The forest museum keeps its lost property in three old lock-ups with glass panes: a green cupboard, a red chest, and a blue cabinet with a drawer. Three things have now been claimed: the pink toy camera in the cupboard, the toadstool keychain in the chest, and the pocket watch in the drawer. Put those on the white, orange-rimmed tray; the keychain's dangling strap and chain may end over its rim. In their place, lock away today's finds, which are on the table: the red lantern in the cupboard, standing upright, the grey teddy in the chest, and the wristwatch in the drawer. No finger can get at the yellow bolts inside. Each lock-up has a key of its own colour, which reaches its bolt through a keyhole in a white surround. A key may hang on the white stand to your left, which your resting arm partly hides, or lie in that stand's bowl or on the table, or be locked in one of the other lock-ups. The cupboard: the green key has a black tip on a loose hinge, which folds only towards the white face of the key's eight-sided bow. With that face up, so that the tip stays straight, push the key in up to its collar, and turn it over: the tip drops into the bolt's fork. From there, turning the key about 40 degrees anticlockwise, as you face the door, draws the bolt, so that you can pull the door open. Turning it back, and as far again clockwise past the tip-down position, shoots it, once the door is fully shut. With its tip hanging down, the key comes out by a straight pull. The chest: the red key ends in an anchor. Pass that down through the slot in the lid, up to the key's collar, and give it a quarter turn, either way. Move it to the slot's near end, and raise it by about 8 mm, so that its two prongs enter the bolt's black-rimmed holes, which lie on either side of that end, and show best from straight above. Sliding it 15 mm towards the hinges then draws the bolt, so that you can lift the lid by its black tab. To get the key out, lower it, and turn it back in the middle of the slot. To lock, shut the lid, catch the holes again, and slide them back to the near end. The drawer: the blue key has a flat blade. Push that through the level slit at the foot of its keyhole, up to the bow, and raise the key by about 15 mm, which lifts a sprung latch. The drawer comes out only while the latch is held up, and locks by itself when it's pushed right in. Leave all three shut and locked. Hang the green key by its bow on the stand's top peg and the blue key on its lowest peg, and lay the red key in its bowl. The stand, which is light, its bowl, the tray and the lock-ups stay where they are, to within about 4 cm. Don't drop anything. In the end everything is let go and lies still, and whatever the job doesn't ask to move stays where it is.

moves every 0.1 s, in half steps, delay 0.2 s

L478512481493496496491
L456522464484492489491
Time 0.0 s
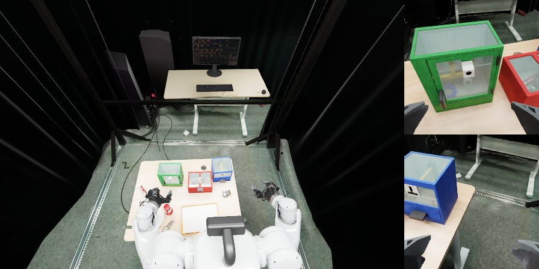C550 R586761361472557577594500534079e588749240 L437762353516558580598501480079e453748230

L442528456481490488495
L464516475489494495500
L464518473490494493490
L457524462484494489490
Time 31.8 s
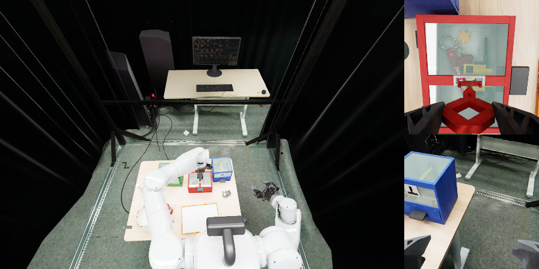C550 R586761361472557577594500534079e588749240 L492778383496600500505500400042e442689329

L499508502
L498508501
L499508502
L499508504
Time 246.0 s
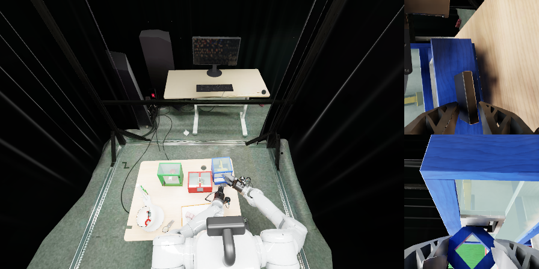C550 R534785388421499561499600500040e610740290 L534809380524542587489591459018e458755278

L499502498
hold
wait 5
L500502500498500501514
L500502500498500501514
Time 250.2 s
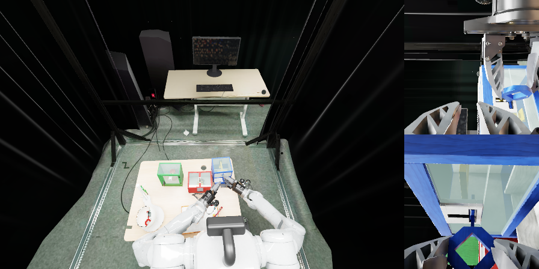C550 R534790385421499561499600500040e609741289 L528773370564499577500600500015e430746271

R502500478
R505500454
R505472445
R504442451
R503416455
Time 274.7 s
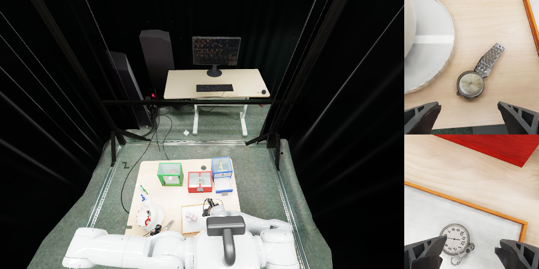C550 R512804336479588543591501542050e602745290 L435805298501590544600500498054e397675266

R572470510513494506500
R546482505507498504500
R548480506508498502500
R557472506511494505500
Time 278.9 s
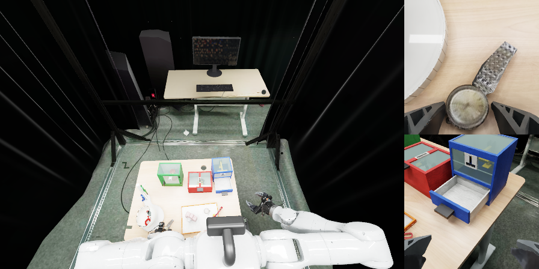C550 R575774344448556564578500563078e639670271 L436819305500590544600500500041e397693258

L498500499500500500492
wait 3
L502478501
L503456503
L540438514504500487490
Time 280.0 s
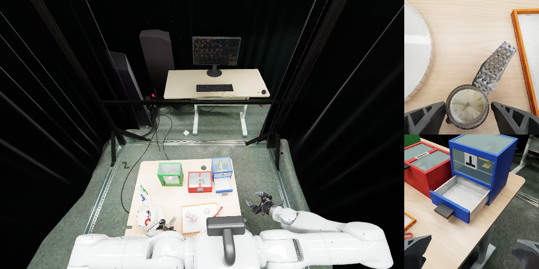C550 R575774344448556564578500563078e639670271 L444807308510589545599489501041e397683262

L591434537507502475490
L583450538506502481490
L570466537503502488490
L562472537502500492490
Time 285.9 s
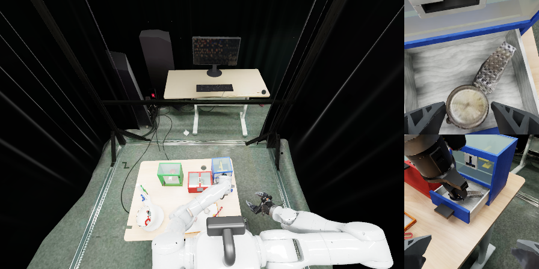C550 R575774344448556564578500563078e639670271 L535807377506593535599497489041e470744305

L496514505
L499512504
L499512504
L497512503
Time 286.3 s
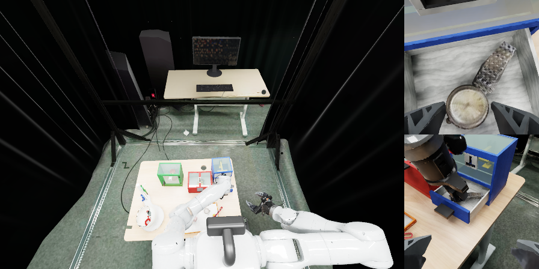C550 R575774344448556564578500563078e639670271 L535810378506593535599498490041e470743306

L498508501
L499504502500498500514
L499502502500500500508
hold
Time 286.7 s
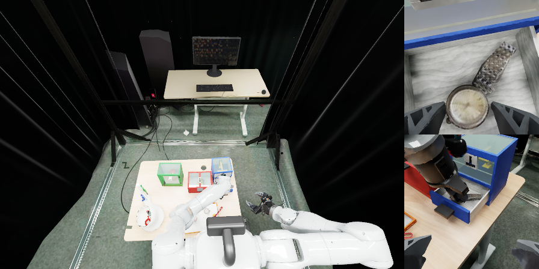C550 R575774344448556564578500563078e639670271 L535811379506593535599498490043e470743306

hold
L498504499
L498504499
L496502499
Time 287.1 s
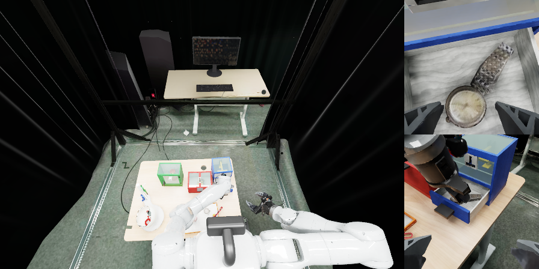C550 R575774344448556564578500563078e639670271 L535811379506593535599498489049e470743306

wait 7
L498472491
L497444480
L508436467509494498500
L511444455515490498500
L522474440523486500506
L524498438529482502506
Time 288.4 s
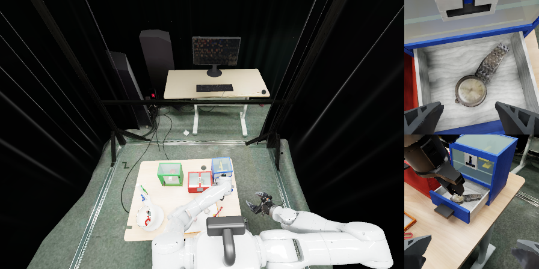C550 R575774344448556564578500563078e639670271 L534801374503592539600499493049e468745303

L525532451527488500505
L516546480527492500500
L501542502518492503500e517514471
L497526518510492503500e523510479
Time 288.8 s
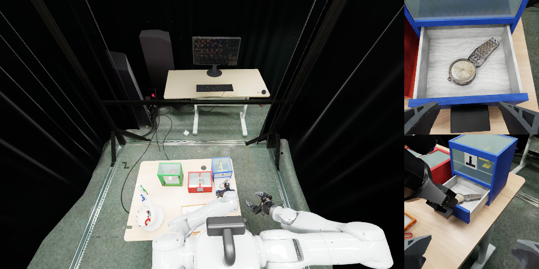C550 R575774344448556564578500563078e639670271 L538803366497580560600499506055e469750294

L497510541508494500500
L492504558510496501500
L490498570512498501500
L493498567512498501500
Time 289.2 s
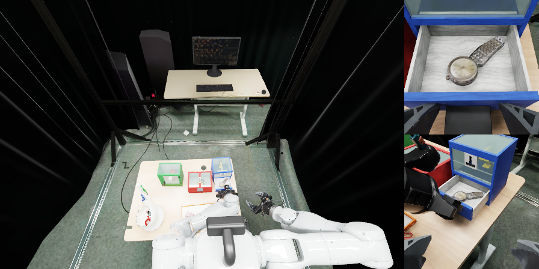C550 R575774344448556564578500563078e639670271 L537806371494576565600500509056e471751292

L494498548508498502500e517496505
L495498538506500502500e515498500
L497502532504500499500
L495500532506500502500
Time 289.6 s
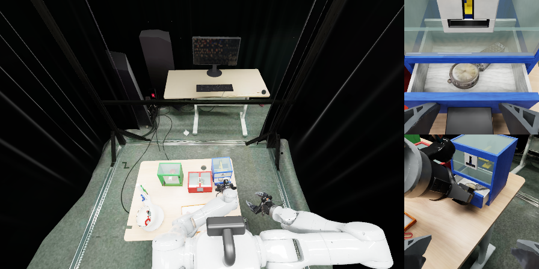C550 R575774344448556564578500563078e639670271 L536806383493571570600500510056e474749296

L498498522
L499498518
L499498518504500499500
L499496518
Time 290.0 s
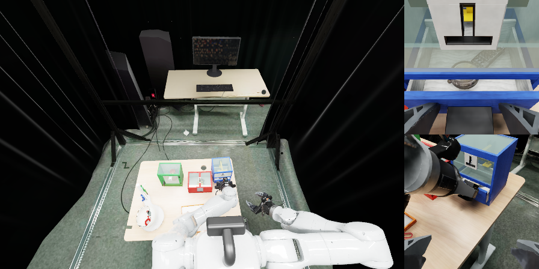C550 R575774344448556564578500563078e639670271 L535806387493569572600500510056e475749297

L499498510
L499498510
L501498513
L500498515502500501500
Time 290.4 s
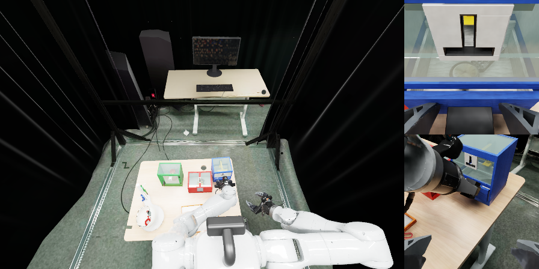C550 R575774344448556564578500563078e639670271 L535806390493568573600500510056e475748298

L500498515
L501498513504500501500
L500496508
L500496506
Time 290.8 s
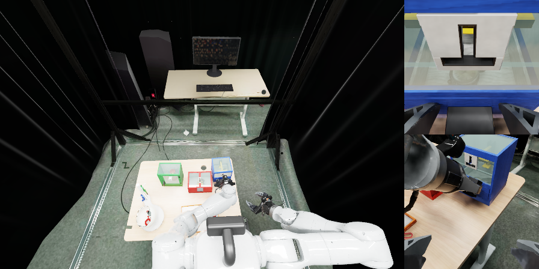C550 R575774344448556564578500563078e639670271 L535806391493567573599500510056e476747299

L500496506
L500496506
L500496506
L500496506
L500496506
L500496506
L500496506
L500496506
L500496506
L500496506
L500496506
L502462480
L504428451
L497418439
L482422441
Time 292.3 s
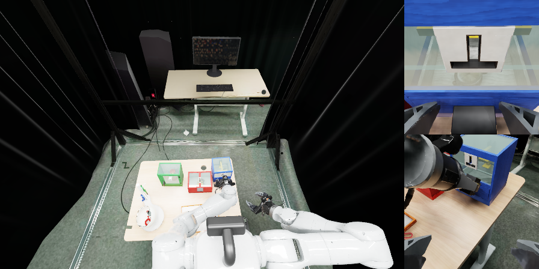C550 R575774344448556564578500563078e639670271 L534799387491566574599502511056e473749297

L460426445e465528440
L453428447e471528429
L446450451495500494500
L448458464497504497500
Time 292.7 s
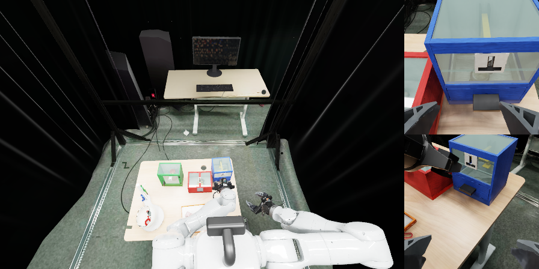C550 R575774344448556564578500563078e639670271 L528786377492566575600502509056e466752290

L453464474498506499500
L449472475496508499509e476512439
L438478476494510498509e473510430
L439488474492508498505
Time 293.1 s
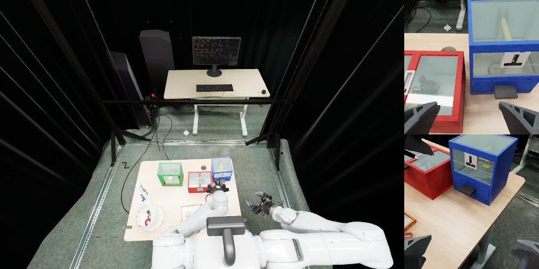C550 R575774344448556564578500563078e639670271 L517776369496568573600502504060e456755279

L437486480494510498508
L437486480494514498508
L436486484496512501500
L459490490498506501500
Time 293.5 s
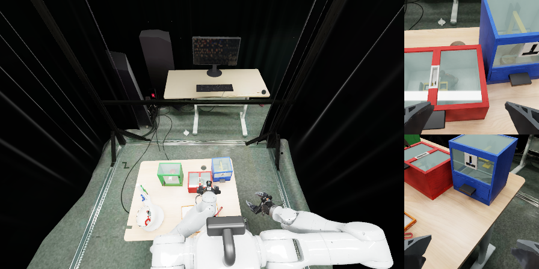C550 R575774344448556564578500563078e639670271 L504775363503573569600500495071e448754271

L467492492498504499507
L469496491496506499507
L467494492498506501500e440468507
L474494495498506499500e439466516
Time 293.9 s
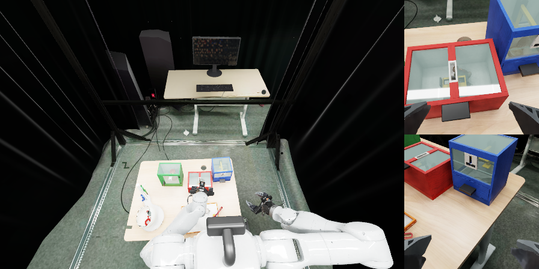C550 R575774344448556564578500563078e639670271 L497773361506574567600500490076e439751268

L478492498
L484494497500502500500
L488498497498504499500e467474513
L490498499e461470518
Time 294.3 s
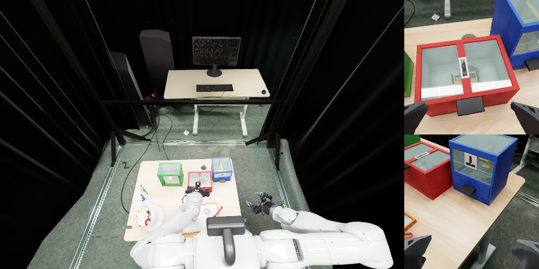C550 R575774344448556564578500563078e639670271 L491773360509575565599500487078e428745269

L489494501
L492496498500504500500
L492498498
L492498500e477478514
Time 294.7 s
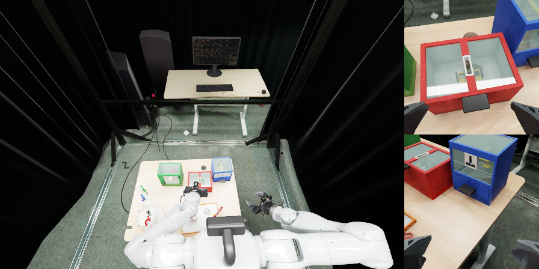C550 R575774344448556564578500563078e639670271 L489772359510576564599500485078e423741270

Le483482516
hold
hold
hold
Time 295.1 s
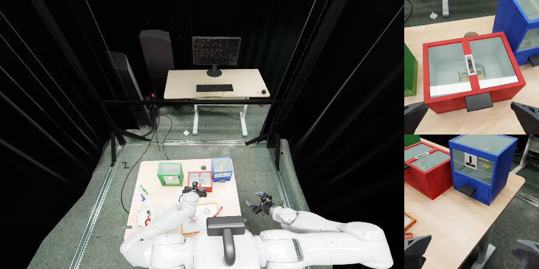C550 R575774344448556564578500563078e639670271 L488772359510576564599500485078e420738271

hold
hold
hold
hold
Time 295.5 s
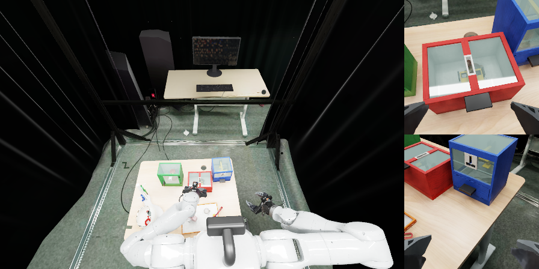C550 R575774344448556564578500563078e639670271 L488772359510576564599500484078e420738271

hold
hold
hold
hold
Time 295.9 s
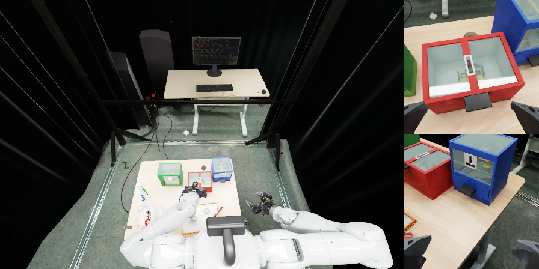C550 R575774344448556564578500563078e639670271 L488772359510576564599500484078e420738271

hold
hold
hold
hold
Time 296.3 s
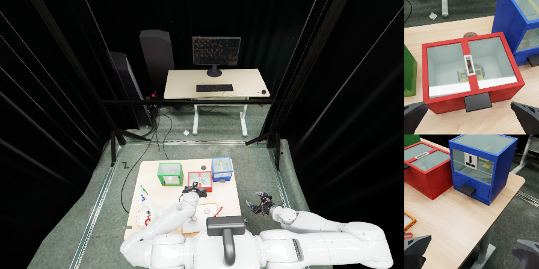C550 R575774344448556564578500563078e639670271 L488772359510576564599500484078e420738271

done
